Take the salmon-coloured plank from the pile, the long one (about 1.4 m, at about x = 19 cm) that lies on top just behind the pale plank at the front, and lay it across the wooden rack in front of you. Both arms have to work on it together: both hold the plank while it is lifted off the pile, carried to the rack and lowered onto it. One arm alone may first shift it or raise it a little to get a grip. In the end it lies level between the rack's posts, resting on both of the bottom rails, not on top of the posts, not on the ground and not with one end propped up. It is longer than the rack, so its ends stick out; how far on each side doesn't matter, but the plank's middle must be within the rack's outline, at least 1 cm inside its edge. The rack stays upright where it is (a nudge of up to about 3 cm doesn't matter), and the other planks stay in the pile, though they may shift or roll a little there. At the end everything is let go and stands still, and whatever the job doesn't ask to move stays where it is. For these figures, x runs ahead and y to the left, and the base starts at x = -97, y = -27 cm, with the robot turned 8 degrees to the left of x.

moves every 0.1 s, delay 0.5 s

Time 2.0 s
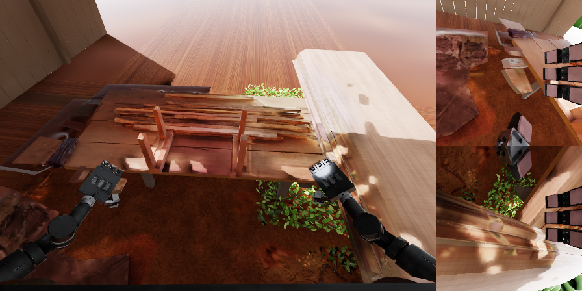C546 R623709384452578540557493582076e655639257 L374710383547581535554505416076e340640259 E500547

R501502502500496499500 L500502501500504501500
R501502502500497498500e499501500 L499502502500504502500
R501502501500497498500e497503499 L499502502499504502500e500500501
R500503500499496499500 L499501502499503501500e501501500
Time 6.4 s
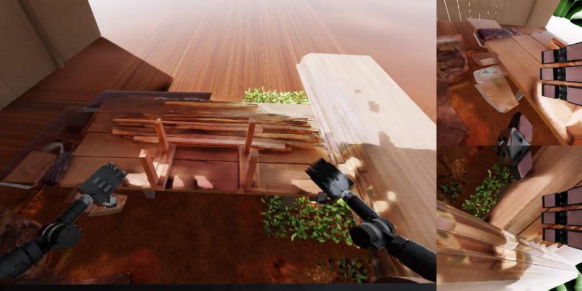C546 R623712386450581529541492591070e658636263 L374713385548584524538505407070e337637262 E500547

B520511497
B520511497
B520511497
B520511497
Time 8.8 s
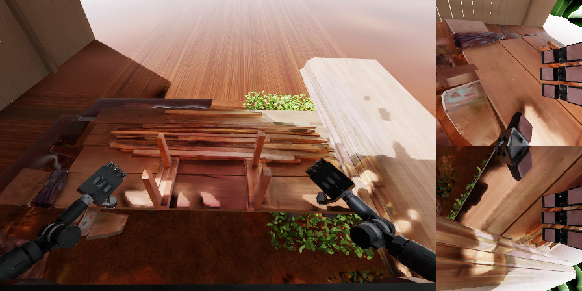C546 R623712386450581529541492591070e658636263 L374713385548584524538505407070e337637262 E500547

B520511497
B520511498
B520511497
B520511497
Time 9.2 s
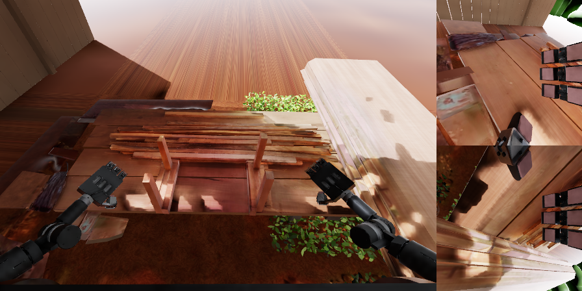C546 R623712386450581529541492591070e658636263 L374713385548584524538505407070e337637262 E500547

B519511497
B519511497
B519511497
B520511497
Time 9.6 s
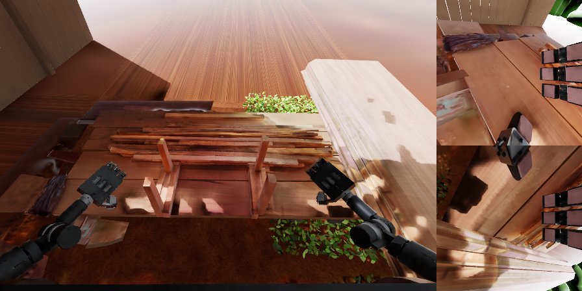C546 R623712386450581529541492591070e658636263 L374713385548584524538505407070e337637262 E500547

B520511497
B520511497
B520511498
B520511498
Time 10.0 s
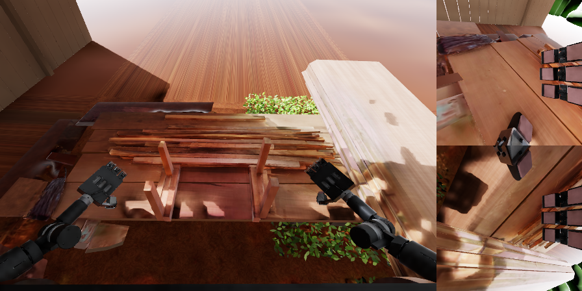C546 R623712386450581529541492591070e658636263 L374713385548584524538505407070e337637262 E500547

B520511498
B520511497
B520511497
B520511497
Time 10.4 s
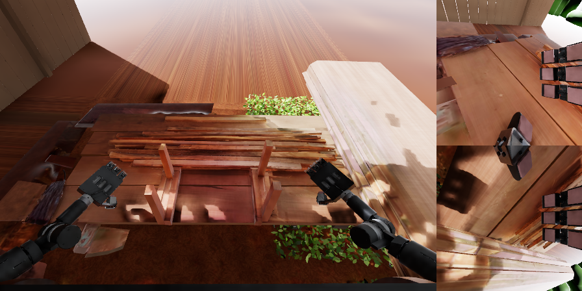C546 R623712386450581529541492591070e658636263 L374713385548584524538505407070e337637262 E500547

B520511497
B520511497
B520511497
B520512497
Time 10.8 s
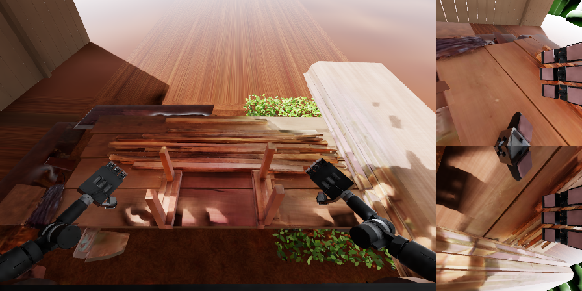C546 R623712386450581529541492591070e658636263 L374713385548584524538505407070e337637262 E500547

B520512498
B520512497
B520511497
B520511497
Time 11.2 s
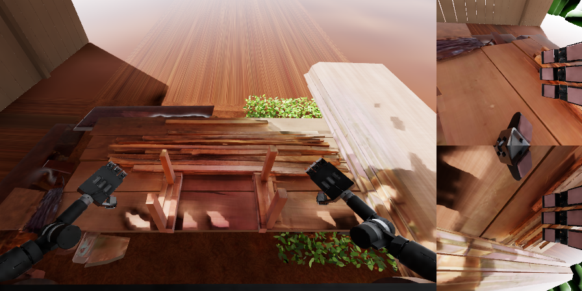C546 R623712386450581529541492591070e658636263 L374713385548584524538505407070e337637262 E500547

B520511497
B520511497
B520511497
B520511497
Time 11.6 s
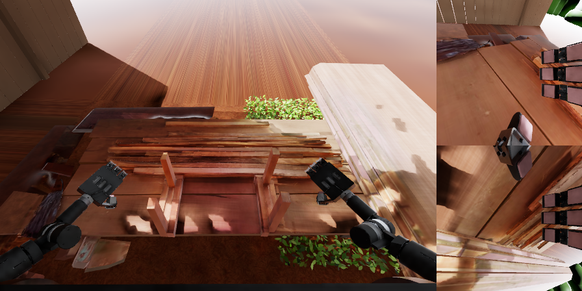C546 R623712386450581529541492591070e658636263 L374713385548584524538505407070e337637262 E500547

B519511498
B519511498
B519511497
B520511497
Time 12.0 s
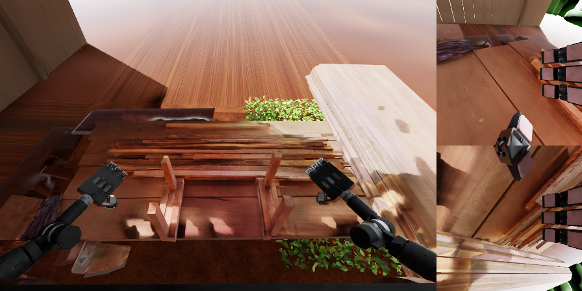C546 R623712386450581529541492591070e658636263 L374713385548584524538505407070e337637262 E500547

B520511497
B520511497
B520511497
B520512497
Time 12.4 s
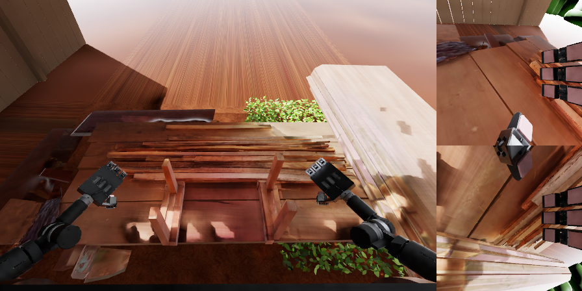C546 R623712386450581529541492591070e658636263 L374713385548584524538505407070e337637262 E500547

B520512498
B520512497
B520511497
B520511497
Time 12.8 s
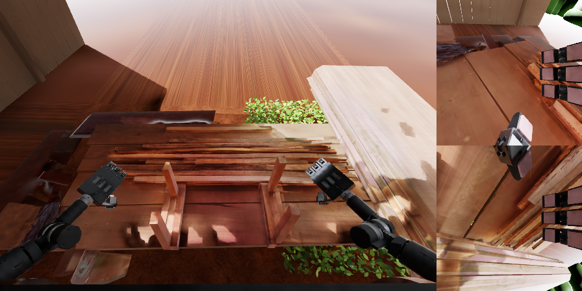C546 R623712386450581529541492591070e658636263 L374713385548584524538505407070e337637262 E500547

B520511497
B520511497
B520511497
B520511498
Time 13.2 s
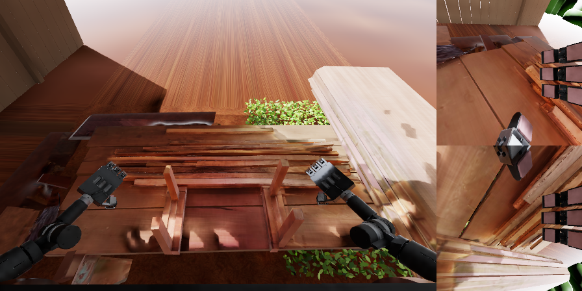C546 R623712386450581529541492591070e658636263 L374713385548584524538505407070e337637262 E500547

B520511498
B520511497
B520511497
B520511497
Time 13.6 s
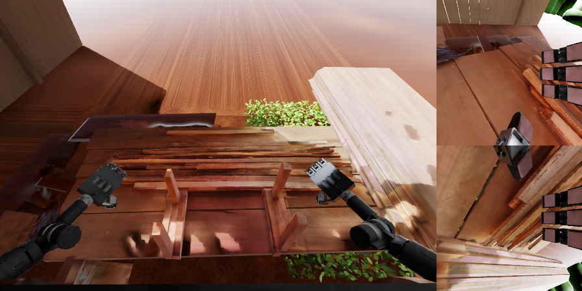C546 R623712386450581529541492591070e658636263 L374713385548584524538505407070e337637262 E500547

B519511497
B519512497
B519512498
B520512498
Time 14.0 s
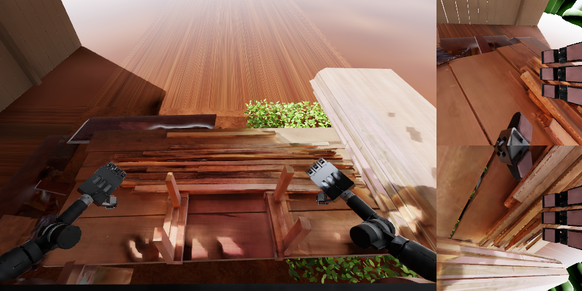C546 R623712386450581529541492591070e658636263 L374713385548584524538505407070e337637262 E500547

B520511497
B520511497
B520511497
B520511497
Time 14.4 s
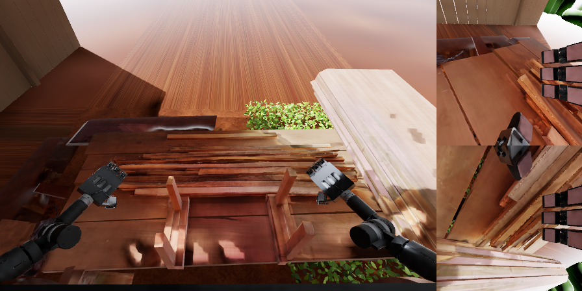C546 R623712386450581529541492591070e658636263 L374713385548584524538505407070e337637262 E500547

B520511497
B520511497
B520511497
B520511497
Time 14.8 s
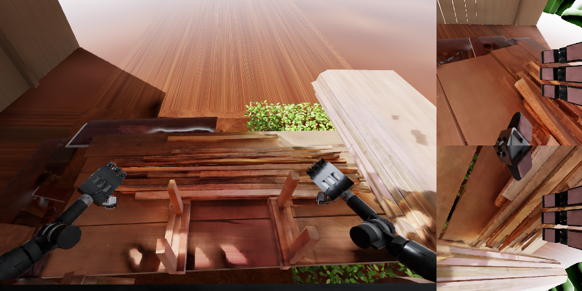C546 R623712386450581529541492591070e658636263 L374713385548584524538505407070e337637262 E500547

B520511498
B520512498
B520512497
B520512497
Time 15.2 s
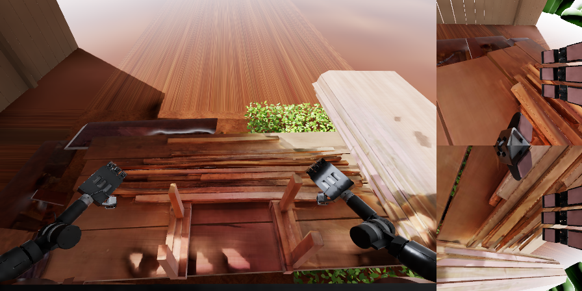C546 R623712386450581529541492591070e658636263 L374713385548584524538505407070e337637262 E500547

B520511497
B520511497
B519511497
B515509498
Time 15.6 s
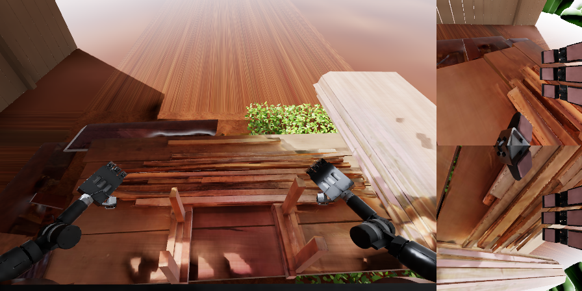C546 R623712386450581529541492591070e658636263 L374713385548584524538505407070e337637262 E500547

B511507498
B507504499
hold
hold
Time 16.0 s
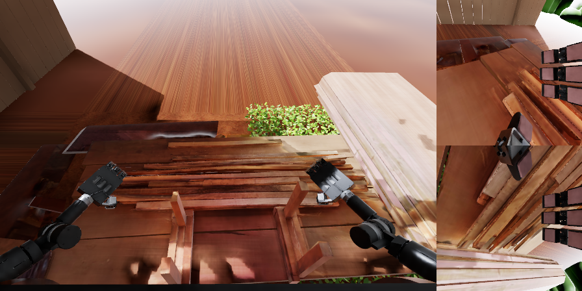C546 R623712386450581529541492591070e658636262 L374713385548584524538505407070e337637262 E500547

hold
hold
L501505496
L501509492
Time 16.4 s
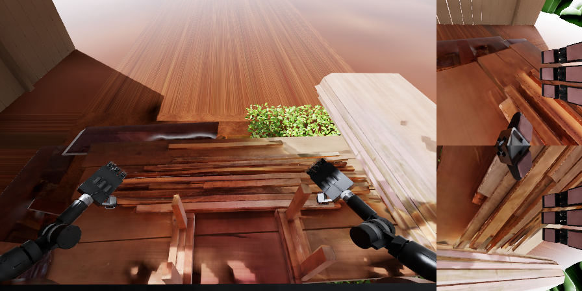C546 R623712386450581529541492591070e658636262 L374713385548584524538505407070e337637262 E500547

L501507494
L501507495
L501510494e508507493
L500512494499500500500e510508494
L500512495
L500512498
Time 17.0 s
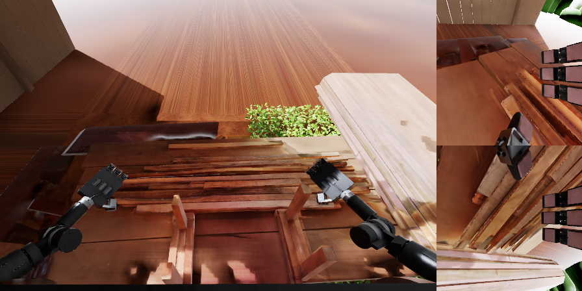C546 R623712386450581529541492591070e658636263 L374715383548584524538505408070e337638262 E500547

L500514500
L501510501e512506500
L501509500e514508498
L500514499
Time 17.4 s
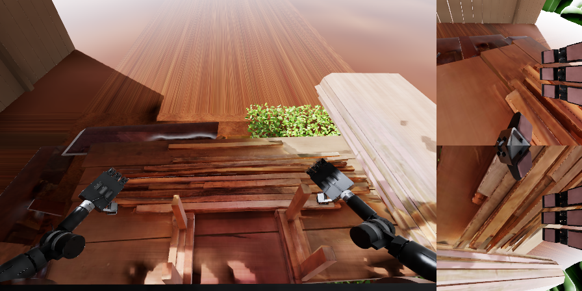C546 R623712386450581529541492591070e658636263 L374719381548584523538504408070e340640260 E500547

L500509500
L500505501500500500492
L500508502500500499492e513506501
L501507504500500500491e516507502
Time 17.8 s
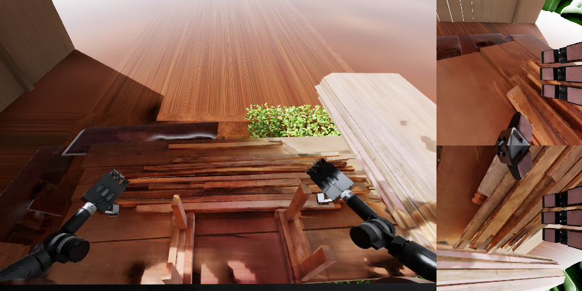C546 R623712386450581529541492591070e658636263 L374723381549584523538504407070e343641261 E500547

L500506505500500501489
L500503503500500500462
L500501501500500500460
hold
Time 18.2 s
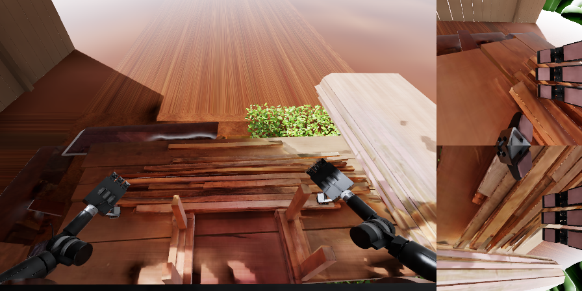C546 R623712386450581529541492591070e658636263 L374727381549584523538503408061e346642263 E500547

hold
hold
hold
hold
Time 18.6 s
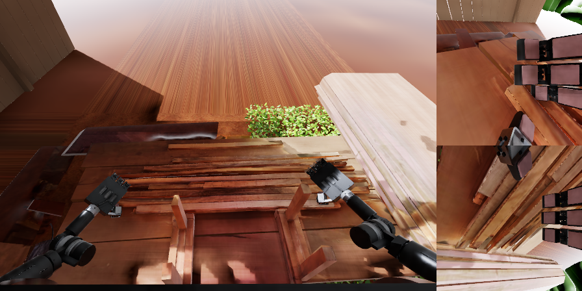C546 R623712386450581529541492591070e658636263 L374729382549584523538504408014e350644264 E500547

L500495501
L500491501500500501500
L500482501500500502500e497502485
L500473501500500503500e496502481
L498466501501500503500
L498463501500500503500
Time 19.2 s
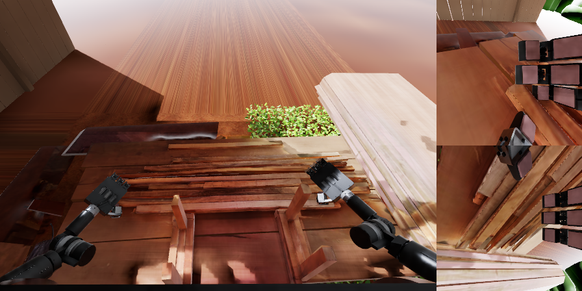C546 R623712386450581529541492591070e658636263 L374729382549584523538503408012e350644263 E500547

L498467501
L499472501501500502500
L499485501
L499497500
